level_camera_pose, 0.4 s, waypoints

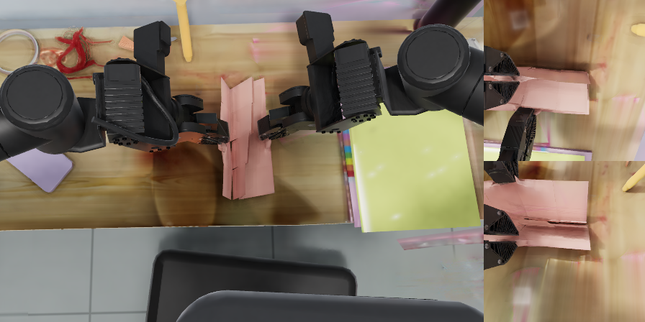R 48 788 196, -42 91 -4, 90 42 10, 9. L -37 757 181, 43 90 6, 90 -43 10, 9. Camera 846, 0 98 18, 100 0 0
R512697299458591496590542510009 L491689295543590506590457510009

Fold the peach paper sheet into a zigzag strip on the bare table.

R515701299438578494578562508000 L501690296567574508574433508000
